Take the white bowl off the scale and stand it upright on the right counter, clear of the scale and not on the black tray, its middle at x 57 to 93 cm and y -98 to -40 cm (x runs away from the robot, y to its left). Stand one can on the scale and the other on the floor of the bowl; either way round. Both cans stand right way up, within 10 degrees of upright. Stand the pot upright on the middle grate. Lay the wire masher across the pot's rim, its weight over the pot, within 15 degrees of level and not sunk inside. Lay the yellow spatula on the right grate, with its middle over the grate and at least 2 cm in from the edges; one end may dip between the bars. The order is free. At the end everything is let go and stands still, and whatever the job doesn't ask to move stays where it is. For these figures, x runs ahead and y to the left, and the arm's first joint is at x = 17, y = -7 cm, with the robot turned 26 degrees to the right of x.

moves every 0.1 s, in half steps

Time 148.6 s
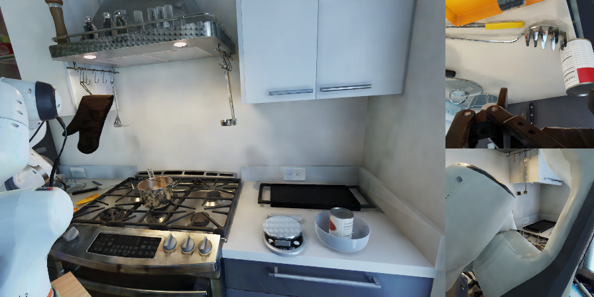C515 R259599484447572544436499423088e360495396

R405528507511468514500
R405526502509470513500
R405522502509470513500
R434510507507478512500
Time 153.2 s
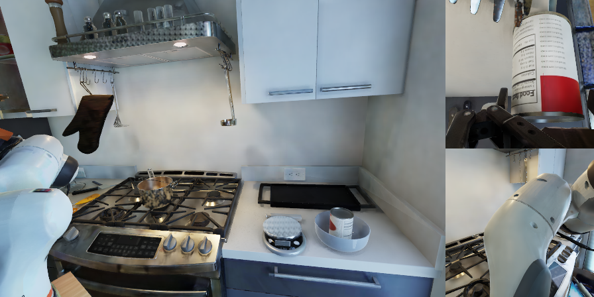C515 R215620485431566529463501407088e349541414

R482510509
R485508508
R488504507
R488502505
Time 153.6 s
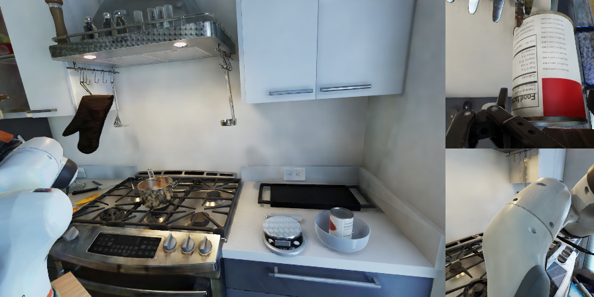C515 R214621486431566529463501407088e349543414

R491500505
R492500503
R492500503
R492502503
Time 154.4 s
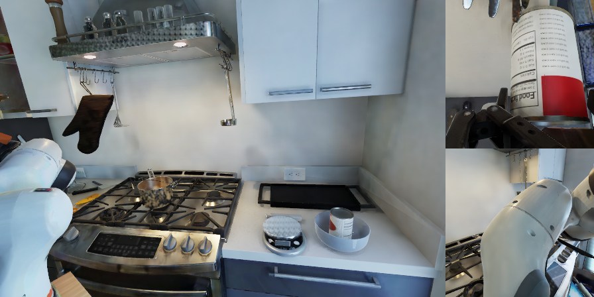C515 R213621486430566529462500407088e347544413

R504500502
hold
hold
R502500501500500500460
R502498501500500500460
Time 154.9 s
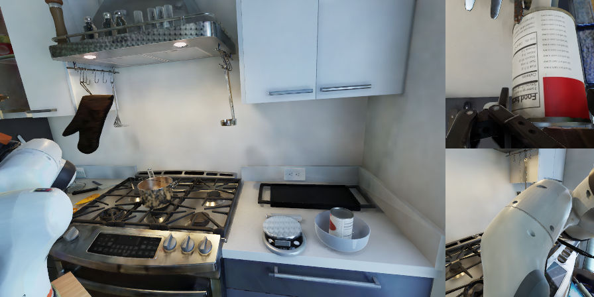C515 R213621487430566529462500408081e347544413

R501498498500500500460
R501498498500500500460
R501498498500500500460
R501498498500500500460
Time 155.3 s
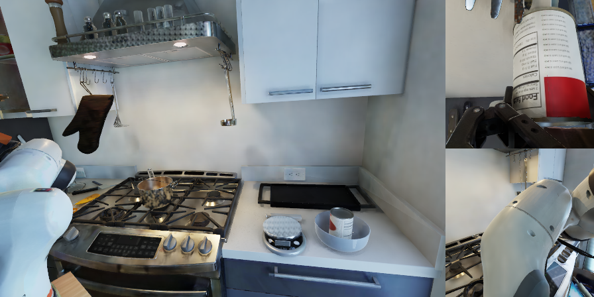C515 R213621487430566529462500408077e348544413

R503454499
R503410499
R534386508500504500490
R567372513
R596394514496508498490
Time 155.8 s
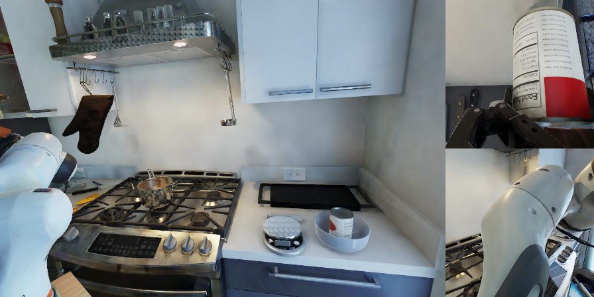C515 R216610490430564531460501408077e351537414

R615424512496508498490
R616448504495508497490
R611458497496508500490
R604456493497506501490
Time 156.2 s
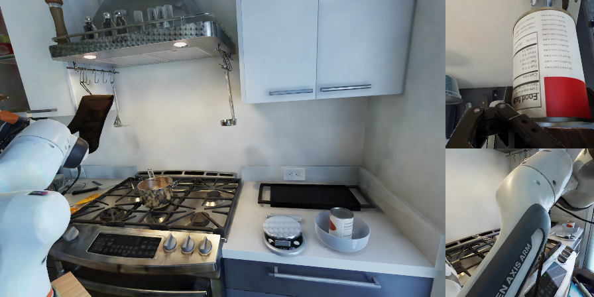C515 R232606495433567533456501410077e361526416

R597452494499506502490
R595444493501508503490
R594436495501510503490
R593434492501512503490
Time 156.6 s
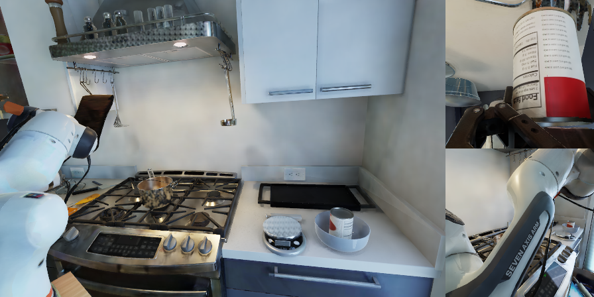C515 R247603498435567536452500412077e370519415

R593430492501514503490
R594426491501514503490
R592424490501516503490
R591420487501516503490
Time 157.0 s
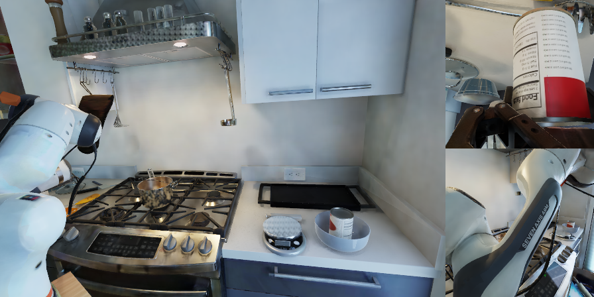C515 R259598501437567540446500416077e376511413

R590418484502518501490
R587418483502520501490
R597406481502524501490
R606394479503530504490
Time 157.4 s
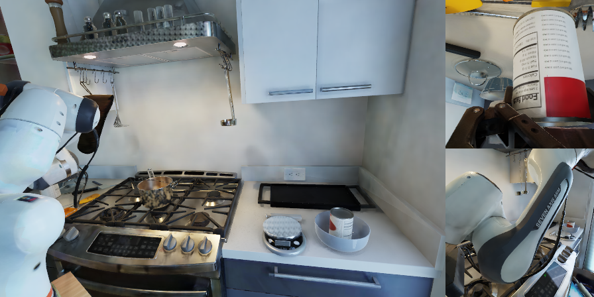C515 R274590503442567547437500423077e380499405

R616384477503534504490
R623380476502536501490
R623378472502536501490
R622380469502536501490
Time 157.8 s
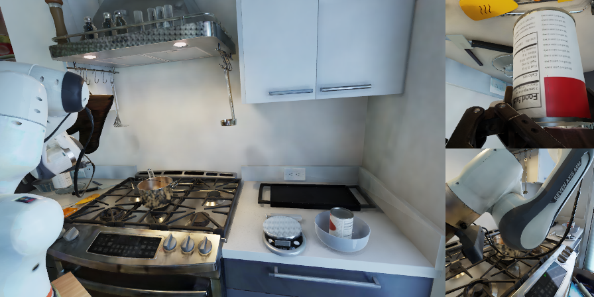C515 R292576505451566557424499435077e382486393

R623388467501536498490
R621394466501536498490
R582424465499526497490
R544454466500514496490
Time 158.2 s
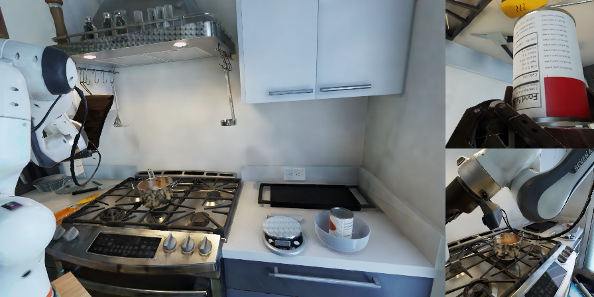C515 R309563505460565564415499448077e385478380

R510478467500506496490
R491486473
R487486480
R486480484
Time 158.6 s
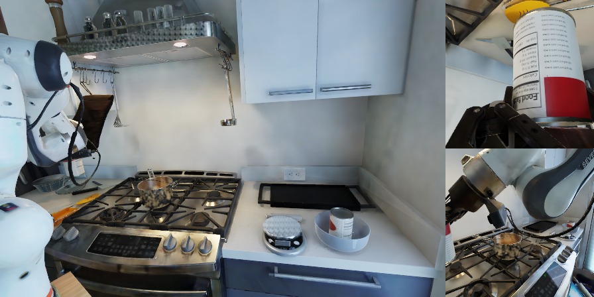C515 R311563503462566565413500450077e385476377

R488478488
R495482491
R504490496
R507498499
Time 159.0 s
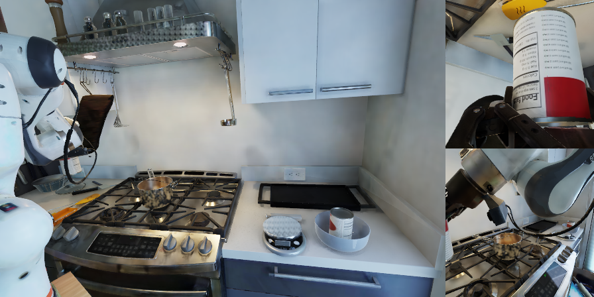C515 R309560501463566565413501450077e384475374

R505502503
R501504503
R498502504
R496502503
R496500503
R496500503
R496500503
R496500503
R496500503
R496500503
R496500503
R496500503
R496500503
R498500504
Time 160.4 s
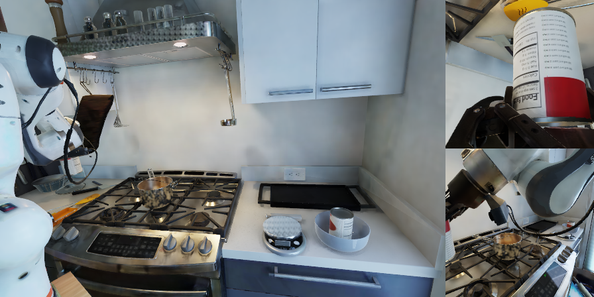C515 R310561501463566565413501451077e384474373

R498500504
R498500504
R498498504
hold
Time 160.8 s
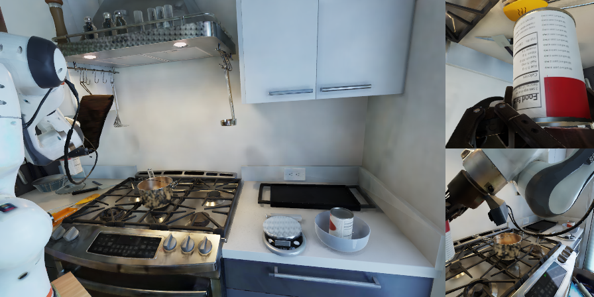C515 R310561501463566565413500451077e384475374

hold
R535502519500506500490e507502504
R636506563499524502490e523504507
R794514614498552504490e547506512
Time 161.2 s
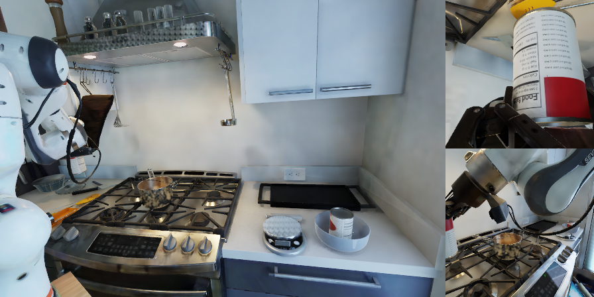C515 R319561506467566567410499456077e386475374

R765514600499546502490e544506511
R891520602499566502490e564510511
R772516559500546504490e543508508
R909520535500570504490e563508500
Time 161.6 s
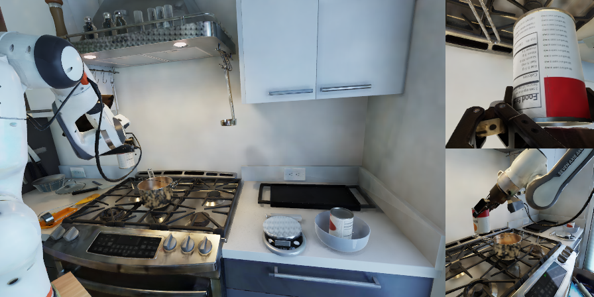C515 R374563521489566574401499486077e395476375

R793514513500552504490e543506499
R948518460501578503490e566508488
R823514456500556504490e547506490
R707508464500538504490e529502492
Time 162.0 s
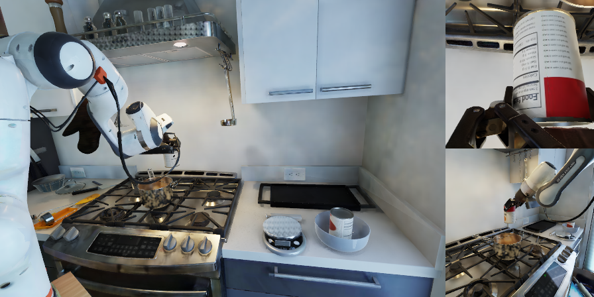C515 R432566517514566573402500520077e404477374

R823514396501558503490e546506483
R737512414502546505490e531504486
R900516305502576501490e558506468
R805514338502558501490e543506477
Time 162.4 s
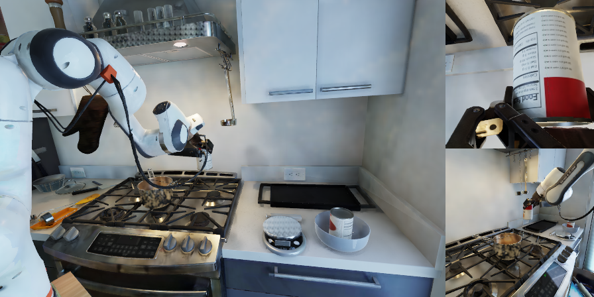C515 R478567499535566566412499547077e411478371

R694510386500538500490e528504485
R737512318502550501490e537506476
R656508370502538501490e521502484
R736508271501556498490e533504469
